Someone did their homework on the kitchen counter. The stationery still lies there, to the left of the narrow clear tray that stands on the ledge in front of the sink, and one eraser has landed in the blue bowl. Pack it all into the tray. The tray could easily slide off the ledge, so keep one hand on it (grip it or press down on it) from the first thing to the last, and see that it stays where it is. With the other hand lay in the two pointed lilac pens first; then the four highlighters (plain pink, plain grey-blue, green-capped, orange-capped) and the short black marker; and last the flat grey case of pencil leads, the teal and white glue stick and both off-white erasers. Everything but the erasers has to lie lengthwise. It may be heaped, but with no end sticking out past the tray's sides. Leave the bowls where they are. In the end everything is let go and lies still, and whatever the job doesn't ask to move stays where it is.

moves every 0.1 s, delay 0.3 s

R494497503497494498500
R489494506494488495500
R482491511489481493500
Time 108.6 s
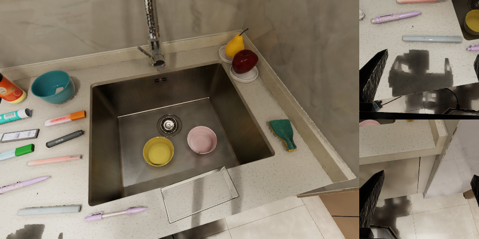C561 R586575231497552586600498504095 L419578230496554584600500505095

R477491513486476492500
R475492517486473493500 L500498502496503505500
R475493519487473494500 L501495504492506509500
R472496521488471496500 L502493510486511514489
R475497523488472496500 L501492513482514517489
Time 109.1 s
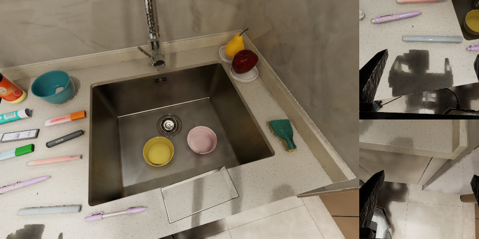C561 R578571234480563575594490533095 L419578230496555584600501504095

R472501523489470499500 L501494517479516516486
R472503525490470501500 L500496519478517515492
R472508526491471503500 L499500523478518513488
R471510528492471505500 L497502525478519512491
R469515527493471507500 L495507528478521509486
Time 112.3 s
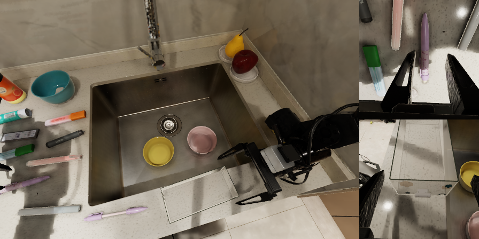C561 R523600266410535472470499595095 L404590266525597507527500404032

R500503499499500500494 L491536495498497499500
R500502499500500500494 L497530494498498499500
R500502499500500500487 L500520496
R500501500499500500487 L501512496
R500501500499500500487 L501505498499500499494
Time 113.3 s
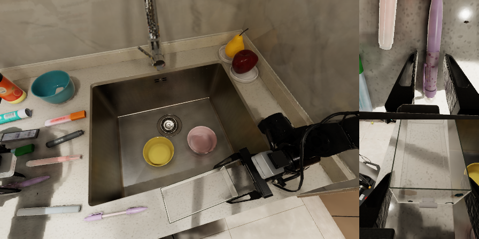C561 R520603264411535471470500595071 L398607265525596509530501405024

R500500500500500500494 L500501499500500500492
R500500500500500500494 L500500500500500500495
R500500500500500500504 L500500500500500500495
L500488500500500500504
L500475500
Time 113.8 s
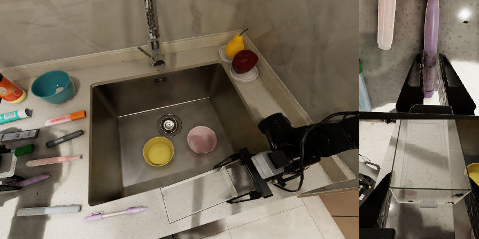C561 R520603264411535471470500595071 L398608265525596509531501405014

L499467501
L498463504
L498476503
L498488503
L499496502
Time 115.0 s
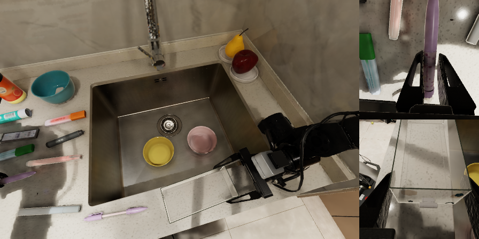C561 R520603264411535471470500595071 L399596265525596508531500405014

L515496498499500500500
L531493496
L553488493498501499500
L566483491498502499500
L574481491498504499500
L575481491499504499500
L576486491499504498500
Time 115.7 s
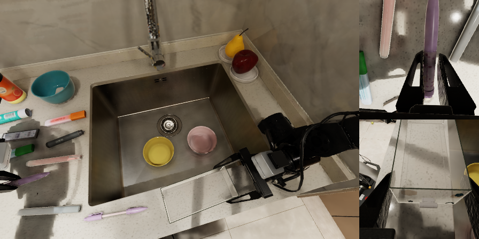C561 R520603264411535471470500595071 L412594263526597505534495406014

L577490489499505497500
L578495488498505496500
L578498488497504497500
L576501489496504498500
L576502489496505498500
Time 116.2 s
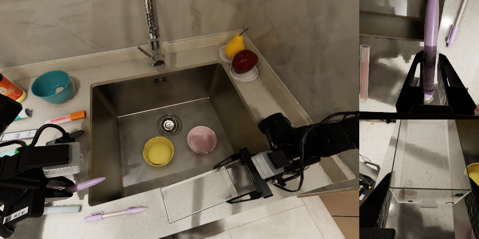C561 R520603264411535471470500595071 L446587259527596500534491407014

L566504490496504498500
L557505490496503499500
L540505492497502501500
L531504493498502501500
L516504496
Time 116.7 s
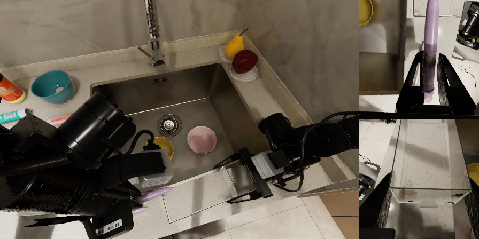C561 R520603264411535471470500595071 L479586255531595495532484407014

L507503498
L501502499
hold
hold
L513499504
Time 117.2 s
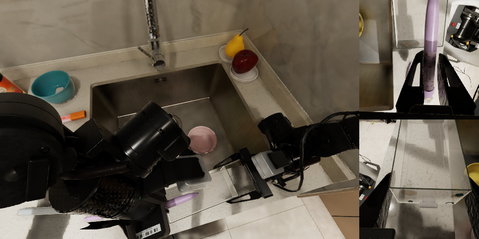C561 R520603264411535471470500595071 L489587253530595492530482406014

L526497509
L542504513
L550513513500500501500
L537531504
L522545496
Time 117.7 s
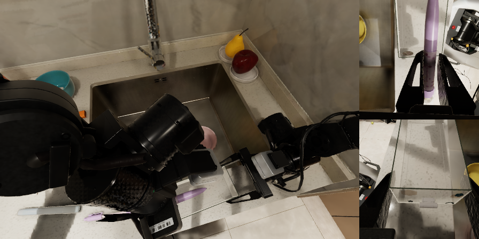C561 R520603264411535471470500595071 L495585256531595493531483407014

L506548491498501502500
L501544492
L499533493
L499525495
L499514497
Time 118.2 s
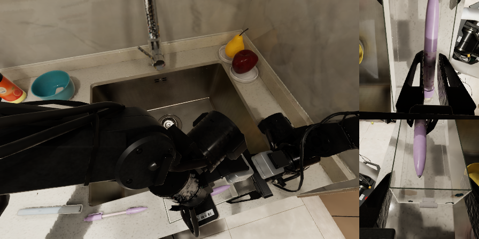C561 R520603264411535471470500595071 L508599257531595494532483407014

L499506498
L500502498499501500514
L500501499500500500505
hold
hold
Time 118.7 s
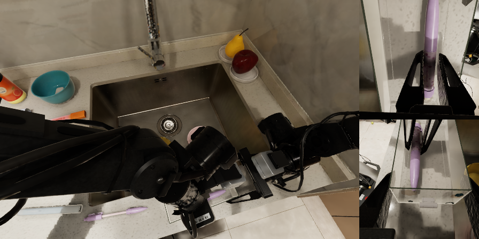C561 R520603264411535471470500595071 L508606256530595493532483407015

hold
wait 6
L499486502
L498472503
L492453505501501500500
L486440508503501498500
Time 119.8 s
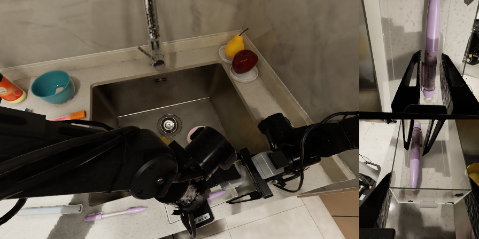C561 R521603264411534471469500595071 L508607256530595492532483407019

L463454503506504499500
L443474497509506500500
L432492490509507501509
L431499490510505501509
L441500492509503501506
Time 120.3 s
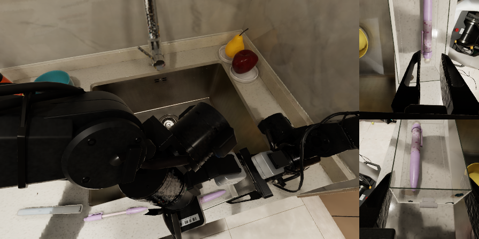C561 R520603264411534471469500595071 L499590256528596494526486404019

L449500492507502501500
L463499496504501499500
L472499496
L486498500
L495498500
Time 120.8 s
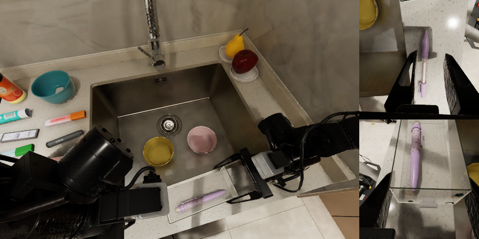C561 R520603264411534471469500595071 L472592251525597503515499401027

L500498501
hold
hold
L493509500
L486519499
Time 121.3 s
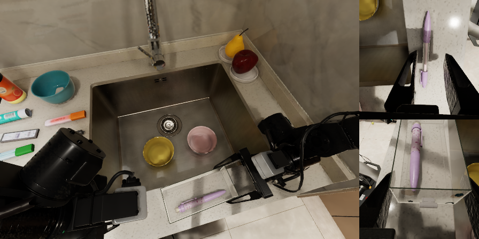C561 R520603264411534471469500595071 L466592250525597504516500401027

L481529498
L482534497
L489532497
L494529496
L498519498
L498511498
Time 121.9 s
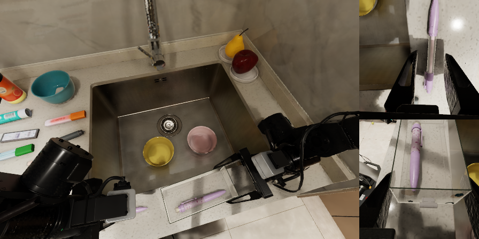C561 R520603264411534471469500595071 L461601251527596506516501401027

L499505499
L500502500
L500502499500501501494
L500501500500501500494
L500501500500500500487
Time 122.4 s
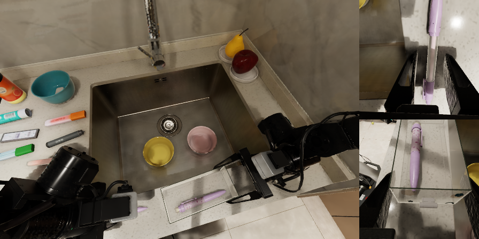C561 R520603264411534471469500595070 L460608250526596505517500401027

L500501500500500500487
L500500500500500500490
L500500500500500501493
L500500500500500501493
L500500500500500500495
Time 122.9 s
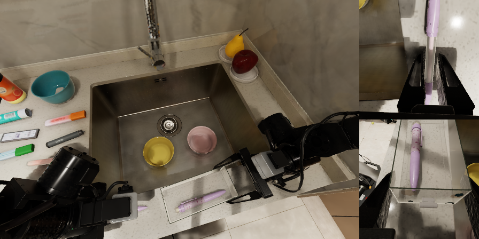C561 R520603264411534471469500595070 L460608250526596505516500401011

L499500500500500500495
L500487500500500500504
L501474500
L501466502
L502463506502500498500
L502475504
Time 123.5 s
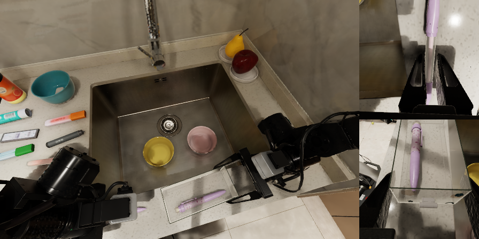C561 R520603264411534471469500595070 L459607249525597502516498401010

L502487504
L501496502
L500498501
L500498501
L500498501
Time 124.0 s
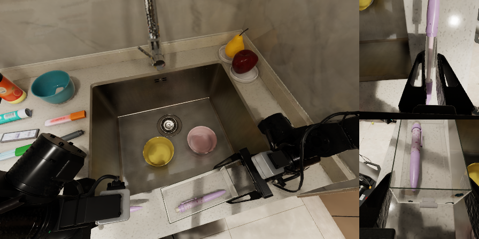C561 R520603264411534471469500595070 L460596250526597503516499401010

hold
L512491504502498500500
L524483507504497501500
L546478512506497500500
L560478514506496500500
L570486514506496501500
L573494512506497502500
L572505511505497503500
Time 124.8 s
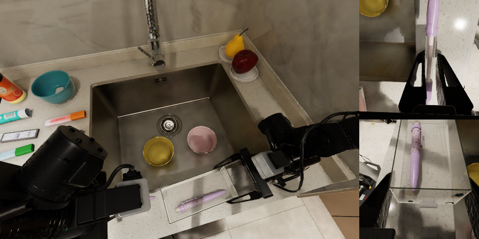C561 R520603264411534471469500595070 L470589254523597512524506403010

L570513510504497503500
L548532507502500503500
L528547504
L507552502498501503500
L499549503
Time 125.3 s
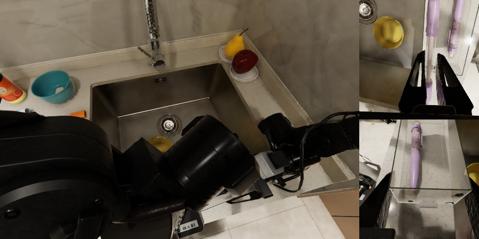C561 R520603264411534471469500595070 L501585262521594525533517407011

L496538501
L496529501
L498516499
L498508499
L499503498500501500514
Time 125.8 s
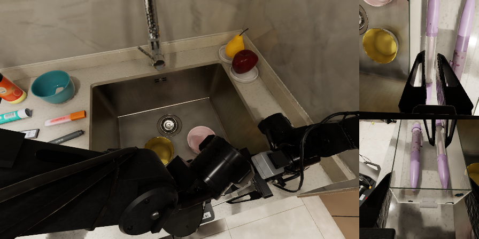C561 R520603264411534471469500595070 L506604264520595525532518407011

L500502499500501500505
L499502499
L499502500
hold
hold
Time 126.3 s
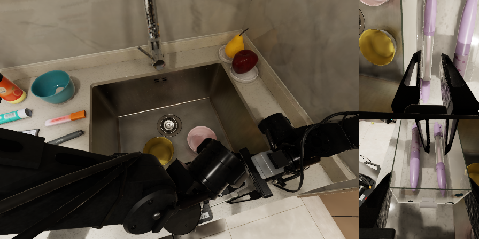C561 R520603264411534471470500595070 L506606264520595524532517407018

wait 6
L501484497
L501469495
L494450496
L487436500500500497500
L462450509499502496500
L442469517498503496500
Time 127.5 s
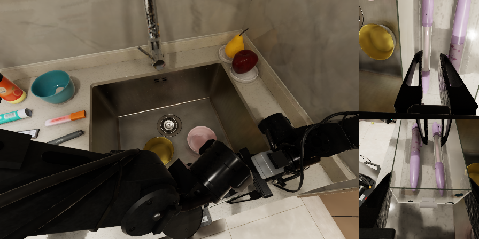C561 R520603264411534471470500595070 L504602262517596522530517406016

L425487520497501498505
L423493520497500498505
L424496520498500498507
L425498521498500498500
L425499520498500498505
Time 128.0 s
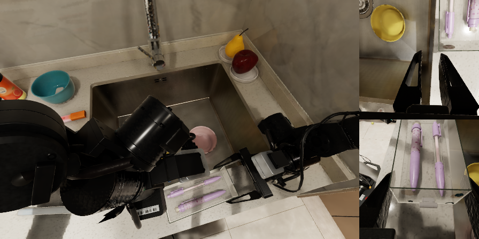C561 R520603264411534471470500595070 L483589266521597515523510403018

L424500518497500500500
L425501517497500501505
L428502518497500500500
L438503517497499500500
L446505514496498501500
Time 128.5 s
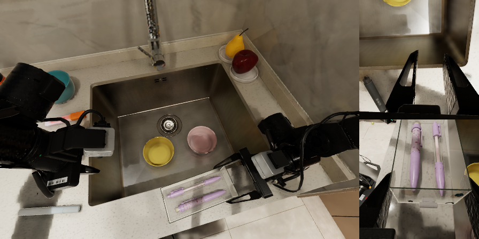C561 R520603264411534471470500595070 L448590274526596508515504401026

L461504510
L471504508
L486502504
L495501502
hold
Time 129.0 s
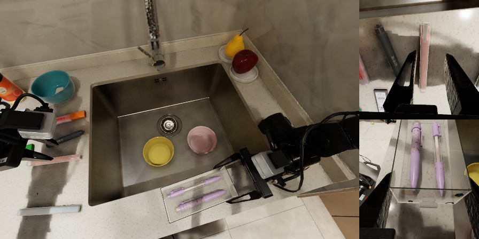C561 R520603264411534471470500595070 L423591281525597504514501401029

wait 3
L493508499
L486518498
L481530496
L482537494
L489535494
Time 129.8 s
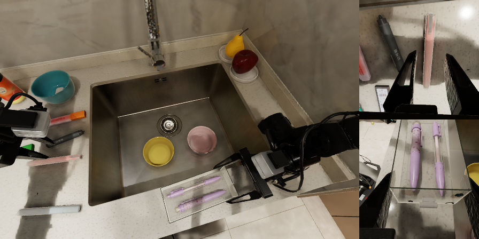C561 R520603264411534471470500595070 L419592282526597505514501401029

L496530495
L500519497
L500511498
L500504498500501500494
L500502499500501500494
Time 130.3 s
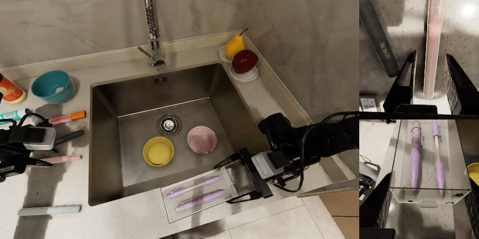C561 R520603264411534471470500595070 L414606281525597505515501401029

L500501499500500500487
L500500499500500500487
L500500499500500500489
L500500500500500500492
L501500500500500500493
